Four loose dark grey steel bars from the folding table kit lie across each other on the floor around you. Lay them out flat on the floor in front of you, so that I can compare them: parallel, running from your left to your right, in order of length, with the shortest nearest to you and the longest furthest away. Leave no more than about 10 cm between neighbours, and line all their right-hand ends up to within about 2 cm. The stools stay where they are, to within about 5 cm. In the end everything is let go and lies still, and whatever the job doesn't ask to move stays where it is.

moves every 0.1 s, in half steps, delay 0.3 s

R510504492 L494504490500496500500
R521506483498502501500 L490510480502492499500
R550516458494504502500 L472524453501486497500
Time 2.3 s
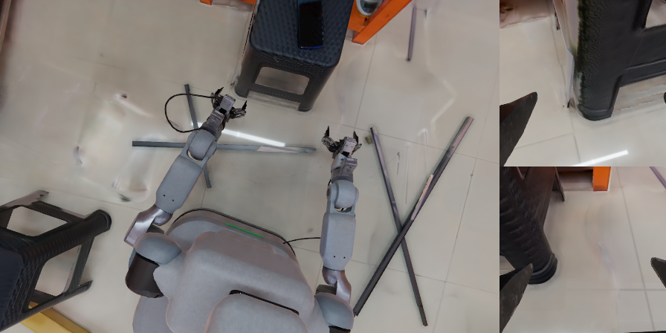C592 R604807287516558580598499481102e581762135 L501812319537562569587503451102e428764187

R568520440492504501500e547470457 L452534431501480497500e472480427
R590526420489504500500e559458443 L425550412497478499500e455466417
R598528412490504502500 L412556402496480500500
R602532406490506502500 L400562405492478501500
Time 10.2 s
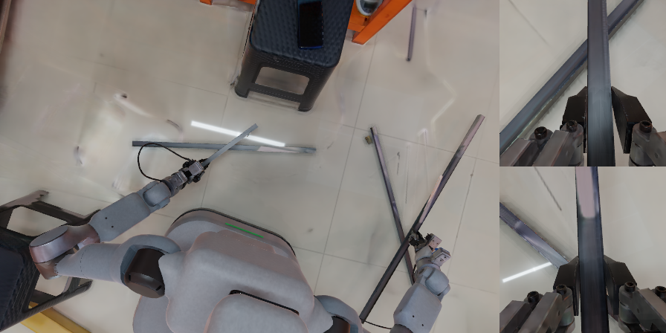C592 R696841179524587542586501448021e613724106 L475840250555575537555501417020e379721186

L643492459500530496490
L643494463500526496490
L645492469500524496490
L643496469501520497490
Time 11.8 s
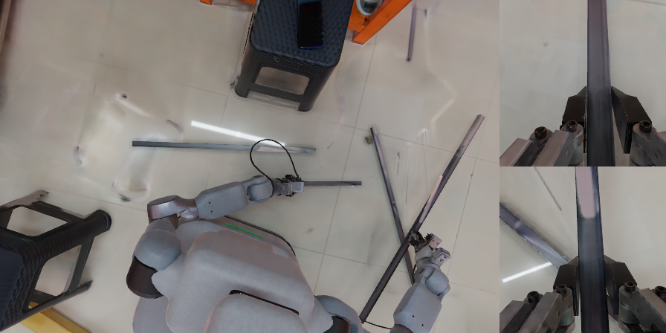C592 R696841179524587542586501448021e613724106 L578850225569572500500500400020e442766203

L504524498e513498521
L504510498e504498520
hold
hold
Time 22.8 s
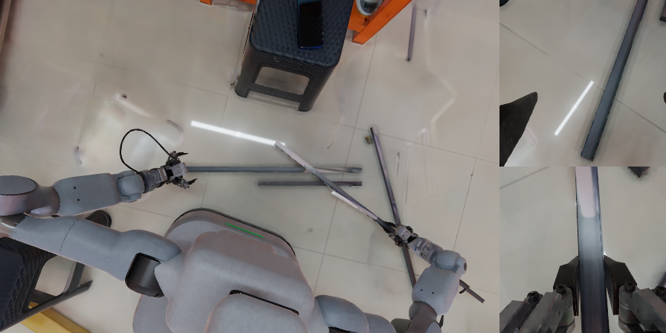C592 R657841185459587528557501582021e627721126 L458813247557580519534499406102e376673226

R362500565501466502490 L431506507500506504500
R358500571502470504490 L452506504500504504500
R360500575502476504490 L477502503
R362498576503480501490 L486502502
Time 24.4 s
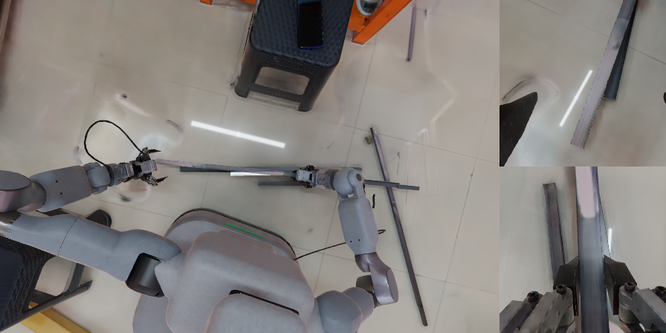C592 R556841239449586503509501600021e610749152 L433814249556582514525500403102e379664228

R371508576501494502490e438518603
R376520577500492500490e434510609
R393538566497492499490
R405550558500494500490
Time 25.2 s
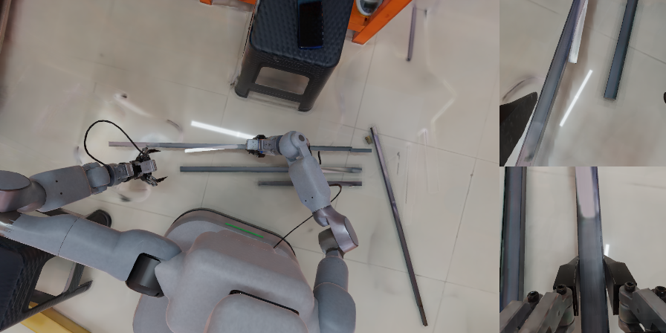C592 R509849268447585500501500600021e583758187 L433814249555582514525500403102e379664228

R497538503
R496524502
R491508504
R492504506
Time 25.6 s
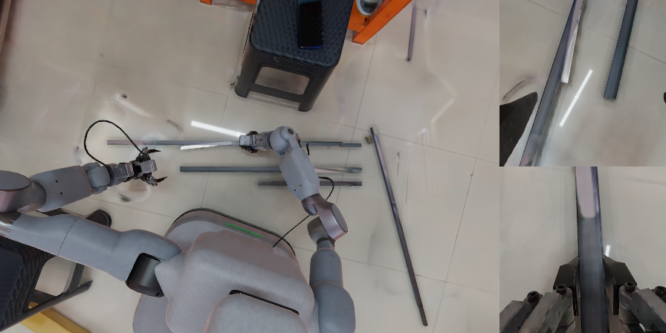C592 R504860272448585499500501600021e575756196 L433814249555582514525500403102e379664228

R492502506
R492502506
R492502506
R492502506
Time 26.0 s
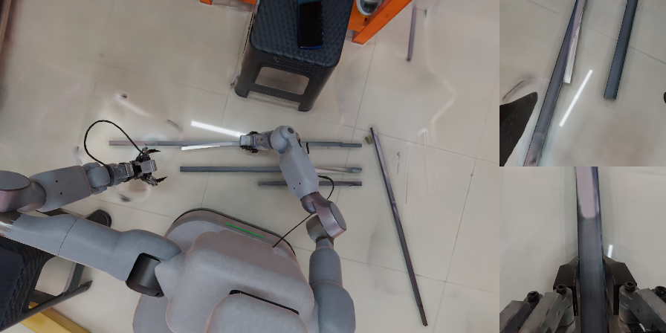C592 R504862271447585498499502600021e574756198 L433814249555582514525500403102e379664228

R492502506
R492502506
R492502506502500499540
R492500506502500499540
R494486500502500499540
R501472497501500497540
R516448491499504498540e556494479
R529430486499506498531e574492470
R561426479503510497516
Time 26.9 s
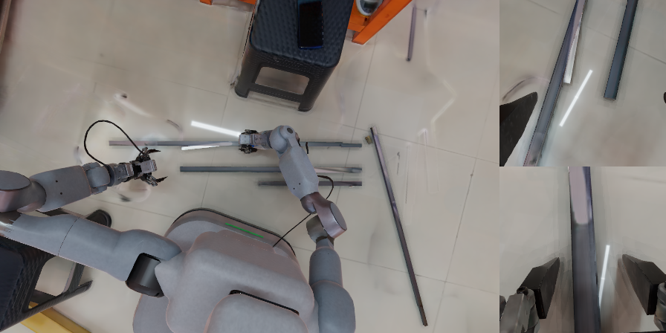C592 R503860273448585499500501600064e576755197 L433814249555582514525500403102e379664228

R573424477504516498505
R600444463501522497500
R614458457501526497500
R628480454501528497500
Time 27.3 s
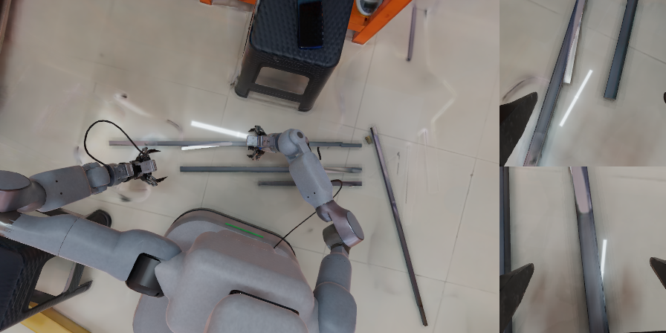C592 R514847270450586504508500600101e590754189 L433814249555582514525500403102e379664228

R629494451500526496500
R630500449498526496500
R628500450498526496500
R632502448498526494500
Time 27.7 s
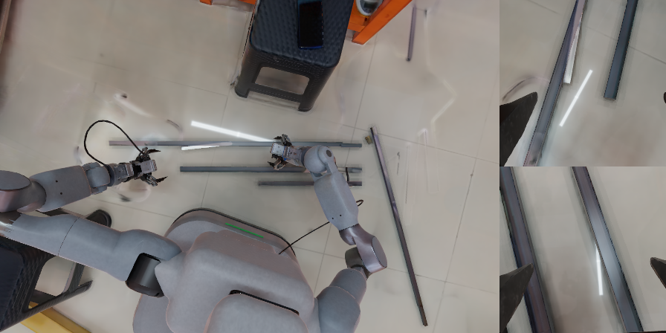C592 R540840263454588514527499596101e606751170 L433814249555582514525500403102e379664228

R631500444498524494500
R632502442498524494500
R632504442498524494500
R630504438496524495500
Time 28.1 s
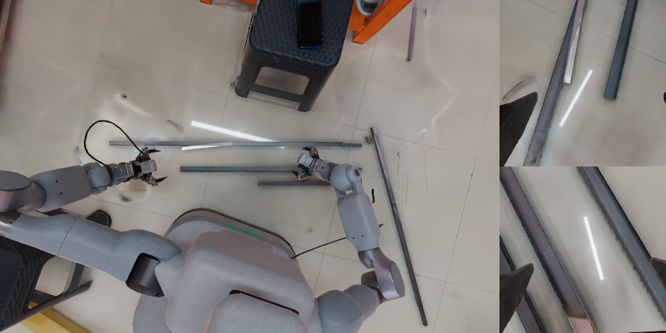C592 R568840253460589521545498589101e616743152 L433814249555582514525500403102e379664228

R632504437496522495500
R635506434495522493500
R633508430495524493500
R630506427493524494500
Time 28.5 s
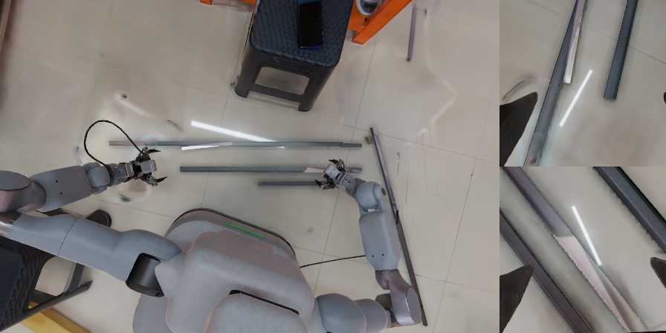C592 R595839242468591526559497581101e623734138 L433814249555582514525500403102e379664228

R632508422493524492500
R632506420493524492500
R627508415493524494500
R627508413493524494500
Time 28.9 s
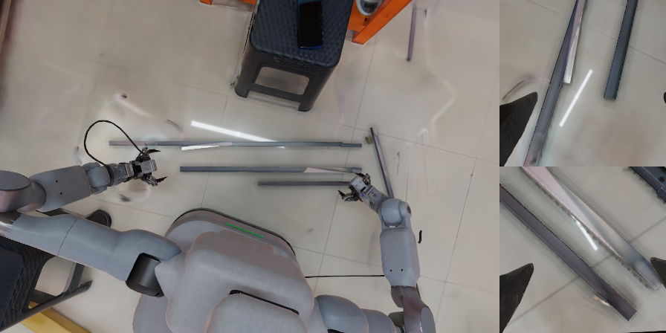C592 R622839229476593529571497570101e627723129 L433814249555582514525500403102e379664228

R626508407491524493500
R625506403489526494500
R622506402489526494500
R617512396489526494500
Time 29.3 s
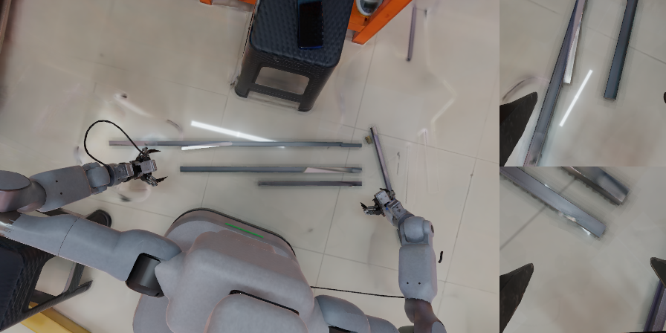C592 R647840214485595529582496558101e630715124 L433814249555582514525500403102e379664228

R611518392489526494500
R600534392489526494500
R590546398490524496500
R562558420490518497500
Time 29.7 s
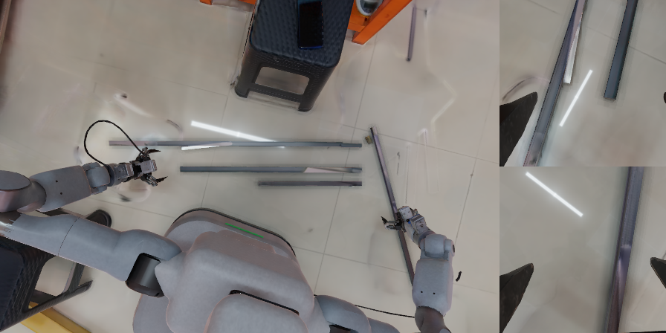C592 R672841196494597524590495543101e631711122 L433814249555582514525500403102e379664228

R547560440492514497500
R524548469496508500500
R509538481
R503518492
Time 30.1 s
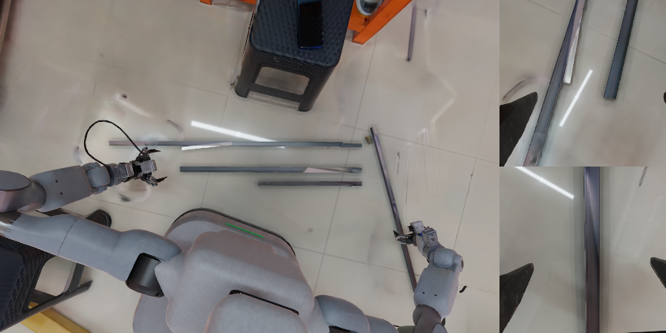C592 R688850178501598519595494530101e629717125 L433814249555582514525500403102e379664228

R500508494
R500504494
R498504494
R496504495
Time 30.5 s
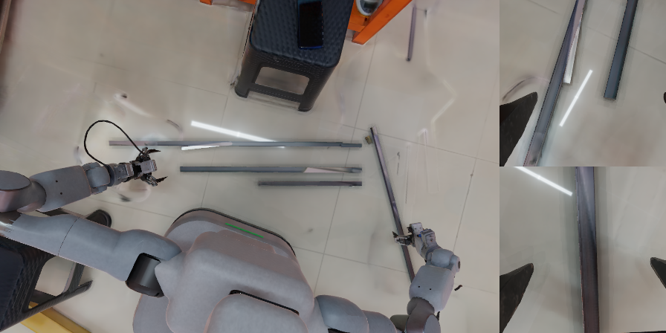C592 R690855176501598518596494527101e627723128 L433814249555582514525500403102e379664228

R496504495
R496504495
R498502496
hold
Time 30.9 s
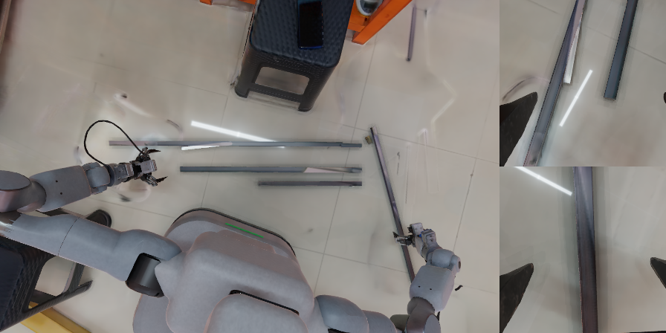C592 R690855176501598518596494527101e627723129 L433814249555582514525500403102e379664228

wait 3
R500520500500502500460
R503542501500502500460
R500540504500500500460
R503526503502502499460
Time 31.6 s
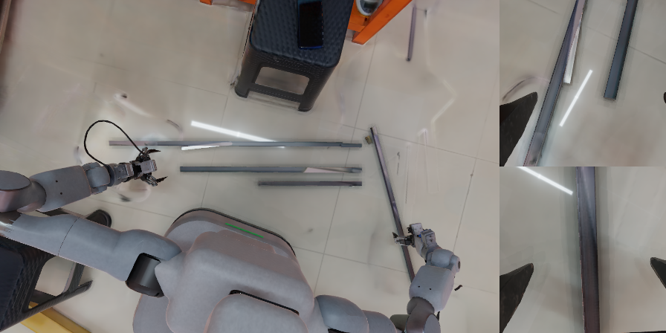C592 R690856175501599517596494527096e627724129 L433814249555582514525500403102e379664228

R507508501502502499460
R504502500500500500460
R503496503500500500468
R502496504500500500482
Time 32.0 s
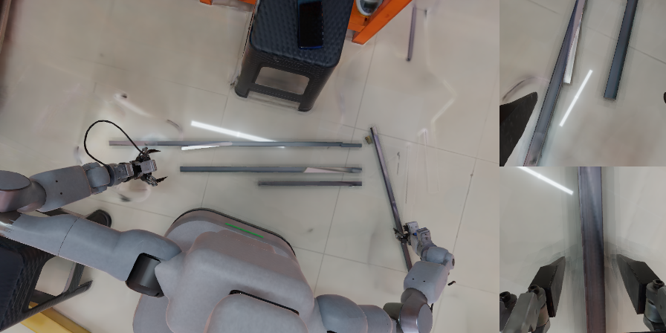C592 R690863175501598517596495527040e625729135 L433814249555582514525500403102e379664228

R502480504502500499483
R502464504502500499483
R503446503502500499483
R505434507
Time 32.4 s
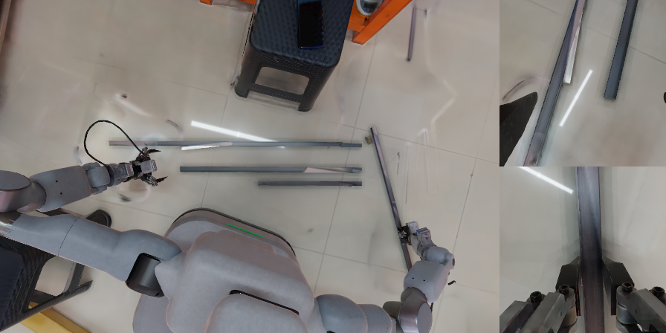C592 R690863175501599517596495527018e626729134 L433814249555582514525500403102e379664228

R503438507
R501446508
R499464509
R503476507
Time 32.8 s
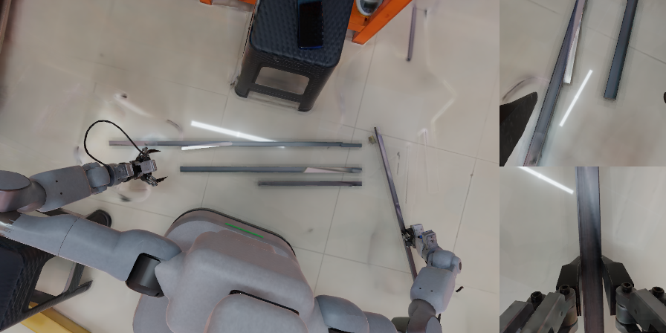C592 R690853174501599517596495526018e628721127 L433814249555582514525500403102e379664228

R502486506
R504492505
R505494507
R505494507
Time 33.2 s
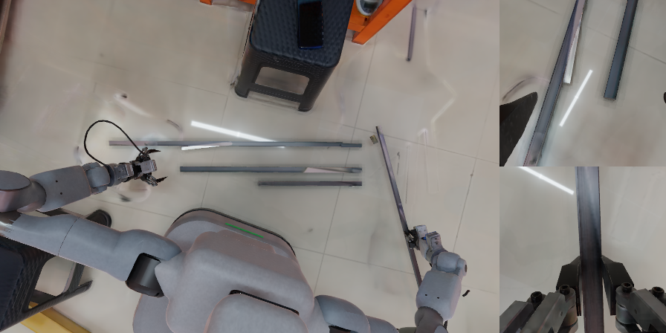C592 R689847174500599517596495527018e630715124 L433814249555582514525500403102e379664228

R505494507
R505494507
R505494507
R503496503
hold
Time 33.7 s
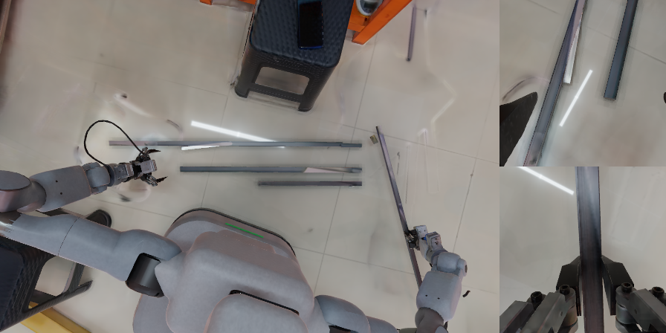C592 R690847175501599517596495527018e630714123 L433814249555582514525500403102e379664228

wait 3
R494500507500496500490
R487500516500490500490
R466502533498480501490
R451500548498472501490
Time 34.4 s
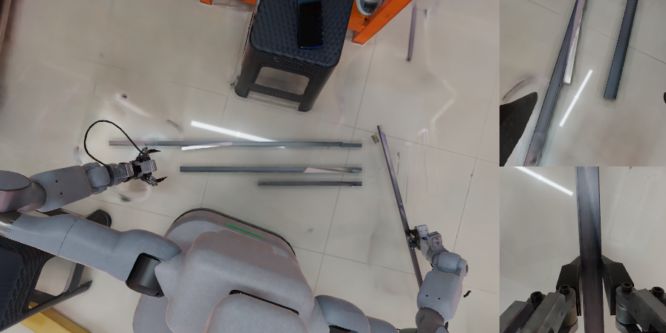C592 R690846175501598518596494527018e630714123 L433814249555582514525500403102e379664228

R422500573501464502490
R403500585501456502490
R386500592499456503490
R380498592499458503490
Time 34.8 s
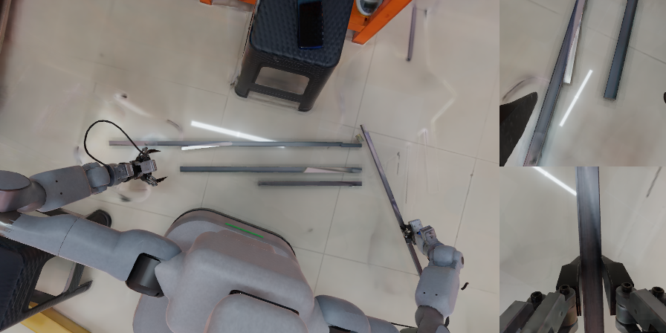C592 R683846182498599517591495541018e630714124 L433814249555582514525500403102e379664228

R372500589502460504490
R370500584502462504490
R370500577499466503490
R368500578499468503490
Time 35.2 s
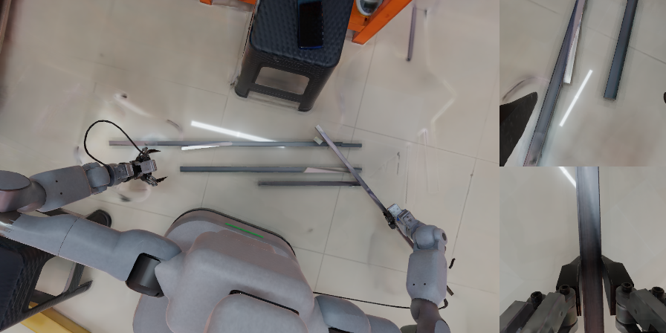C592 R662846199493599514575496566018e631714126 L433814249555582514525500403102e379664228

R365498577501470502490
R364498573501472502490
R361498568501474502490
R361496566502476504490
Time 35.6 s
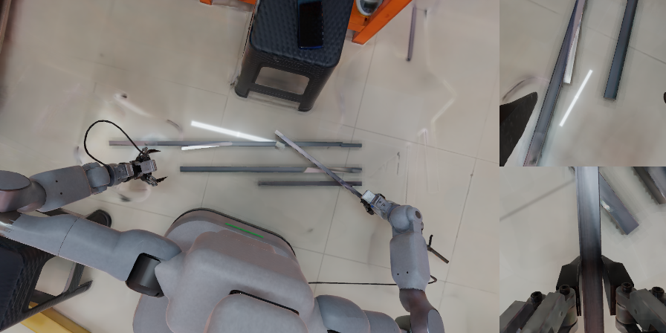C592 R636846213489599511558497581018e630720131 L433814249555582514525500403102e379664228

R359496562500476504490
R363496561499476503490
R360496560501478502490
R359496558501478502490
